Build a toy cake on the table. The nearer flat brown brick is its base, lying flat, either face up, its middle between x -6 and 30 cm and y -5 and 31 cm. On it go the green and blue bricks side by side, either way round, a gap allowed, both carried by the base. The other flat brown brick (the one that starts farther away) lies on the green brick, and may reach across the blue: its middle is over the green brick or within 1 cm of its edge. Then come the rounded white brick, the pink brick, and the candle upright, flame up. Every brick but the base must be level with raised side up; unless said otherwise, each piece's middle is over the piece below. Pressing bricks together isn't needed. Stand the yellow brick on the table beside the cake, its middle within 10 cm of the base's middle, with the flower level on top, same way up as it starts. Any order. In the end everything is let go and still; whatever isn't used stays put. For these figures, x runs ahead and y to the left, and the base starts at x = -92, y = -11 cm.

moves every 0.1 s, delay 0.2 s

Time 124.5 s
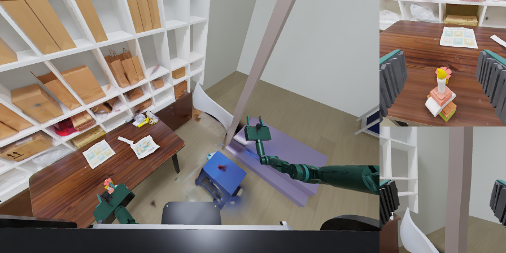C550 R614660409500467594600500500080e612628297 L390671290423534554557499582058e390634216 E500550

hold
hold
hold
hold
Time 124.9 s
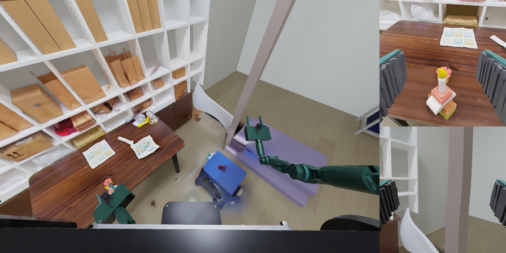C550 R614660409500467594600500500080e612628297 L390672290423534553557499582058e390634216 E500550

hold
hold
hold
hold
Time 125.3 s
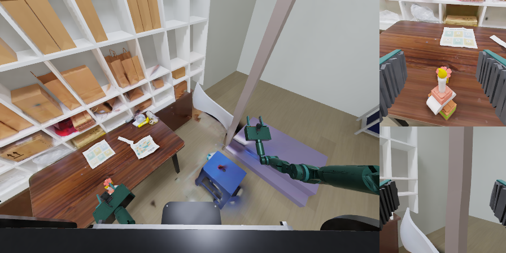C550 R614660409500467594600500500080e612628297 L390672290423534553557499582058e390634216 E500550

hold
hold
hold
hold
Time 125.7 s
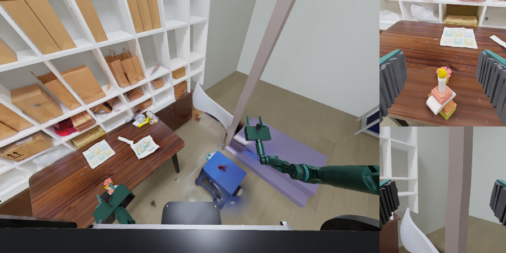C550 R614660409500467594600500500080e612628297 L390672290423534553557499582058e390634216 E500550

hold
hold
hold
hold
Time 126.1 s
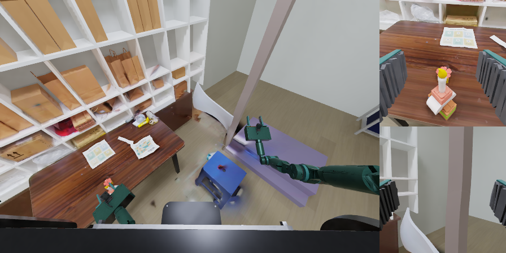C550 R614660409500467594600500500080e612628297 L390672290423534553557499582058e390634216 E500550

done
